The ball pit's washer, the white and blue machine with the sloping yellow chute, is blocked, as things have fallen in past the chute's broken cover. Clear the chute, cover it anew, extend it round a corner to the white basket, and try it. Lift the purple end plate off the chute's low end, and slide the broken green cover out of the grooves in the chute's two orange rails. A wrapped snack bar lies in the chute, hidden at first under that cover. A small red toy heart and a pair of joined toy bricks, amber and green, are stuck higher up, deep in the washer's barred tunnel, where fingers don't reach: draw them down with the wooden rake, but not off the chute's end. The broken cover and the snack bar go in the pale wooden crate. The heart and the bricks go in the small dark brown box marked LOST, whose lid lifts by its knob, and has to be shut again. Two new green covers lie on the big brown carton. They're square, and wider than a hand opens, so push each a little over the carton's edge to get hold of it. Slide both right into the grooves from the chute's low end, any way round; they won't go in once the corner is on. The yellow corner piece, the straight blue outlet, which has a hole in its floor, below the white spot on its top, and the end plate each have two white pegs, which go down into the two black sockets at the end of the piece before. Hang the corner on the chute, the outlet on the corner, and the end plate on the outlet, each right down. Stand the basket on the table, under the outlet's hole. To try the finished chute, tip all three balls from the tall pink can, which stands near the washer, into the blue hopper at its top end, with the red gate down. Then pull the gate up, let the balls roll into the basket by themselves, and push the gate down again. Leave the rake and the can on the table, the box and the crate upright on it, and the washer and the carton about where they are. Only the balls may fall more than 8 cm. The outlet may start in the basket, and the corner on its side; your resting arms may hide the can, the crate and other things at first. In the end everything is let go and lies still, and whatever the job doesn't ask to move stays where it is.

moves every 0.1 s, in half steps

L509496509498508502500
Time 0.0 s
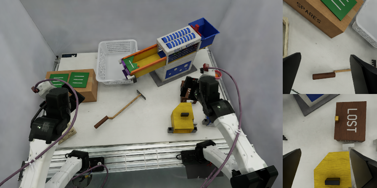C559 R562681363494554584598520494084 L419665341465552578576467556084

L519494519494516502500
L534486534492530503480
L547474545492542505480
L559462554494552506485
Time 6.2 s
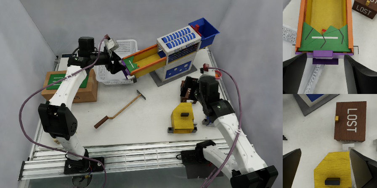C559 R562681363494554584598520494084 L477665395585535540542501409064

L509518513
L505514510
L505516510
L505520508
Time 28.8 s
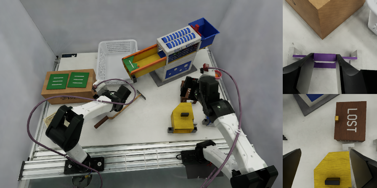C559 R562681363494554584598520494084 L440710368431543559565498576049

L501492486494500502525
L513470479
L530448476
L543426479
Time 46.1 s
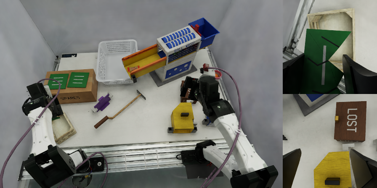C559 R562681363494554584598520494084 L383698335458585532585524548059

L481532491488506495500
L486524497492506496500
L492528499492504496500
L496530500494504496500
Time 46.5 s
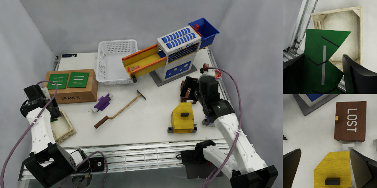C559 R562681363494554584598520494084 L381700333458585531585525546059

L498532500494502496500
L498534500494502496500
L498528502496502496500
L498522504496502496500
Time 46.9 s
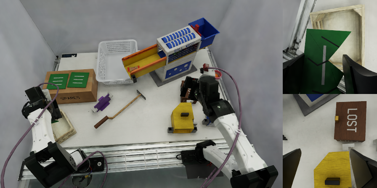C559 R562681363494554584598520494084 L380703333458586530585526545059

L500516504496500496500
L500514504496500496500
L502516504496500494500
L502516502496500494500
L502516502496500494500
L502516502494500494500
L502516502494500496500
L504516502494500496500
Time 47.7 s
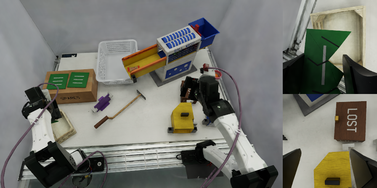C559 R562681363494554584598520494084 L380703333458585530585526545059

L504514502496500496500
L504514502496500496500
L504514502496500496500
L504514502496500494500
L504514502496500494500
L504512502496502496500
L504512502496500496500
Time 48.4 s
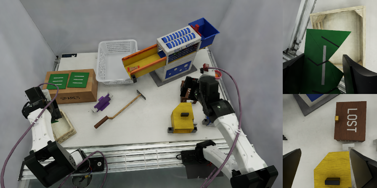C559 R562681363494554584598520494084 L380704333458586530585526545059

L504510502
L504510502
L504510502
L504510502
L504510502
L504510502
L504510502
L504504502
hold
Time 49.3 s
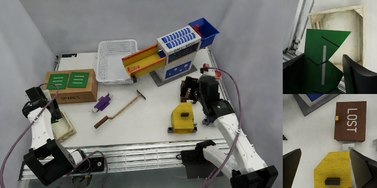C559 R562681363494554584598520494084 L380705333459587528586526545059

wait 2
L504514502500502498500
L502530504500504498500
L502546504
L502554502
L498554506
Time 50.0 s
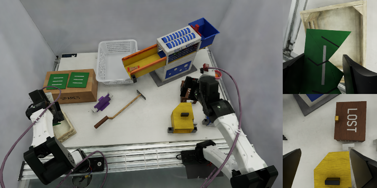C559 R562681363494554584598520494084 L381712332461588527586525544059

L495546510
L493532512504504504500
L493526512506504504500
L493522510506504504500
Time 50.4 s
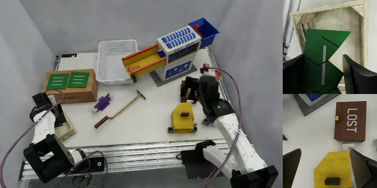C559 R562681363494554584598520494084 L381718332461588528586525544059

L496524508
L496522506
L494514506
L494514506
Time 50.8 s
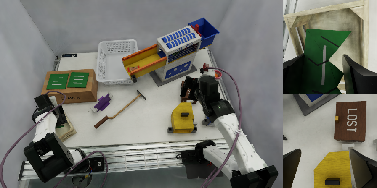C559 R562681363494554584598520494084 L381721333461587529586525544059

L496514504
L496520502
L498518502
L496512502
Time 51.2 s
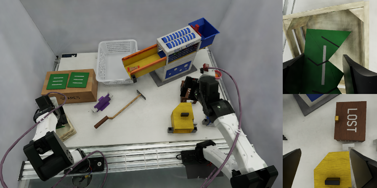C559 R562681363494554584598520494084 L381723333460587529586525544059

L496506502
L498502502
hold
hold
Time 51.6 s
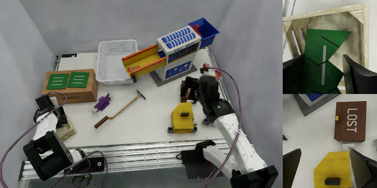C559 R562681363494554584598520494084 L380723333460587529586525544059

hold
hold
hold
hold
hold
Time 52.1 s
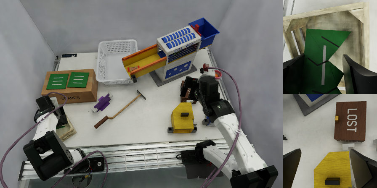C559 R562681363494554584598520494084 L380724333460587529587525543059

hold
L498500500500500500514
L500500500500498500509
L500476500500498500507
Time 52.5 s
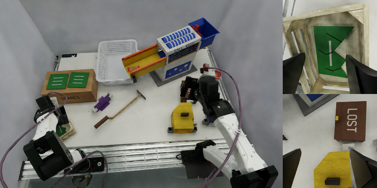C559 R562681363494554584598520494084 L380723333460587530587525543069

L500454498
L500426498
L500398502
L503378516506504500500
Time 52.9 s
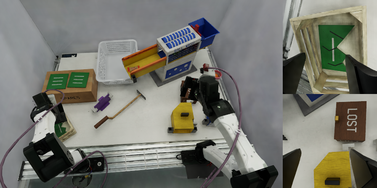C559 R562681363494554584598520494084 L380715334460586530587525543068

L513376523504508498500
L531390552508520495500
L547404579512532493500
L559432588513536489481
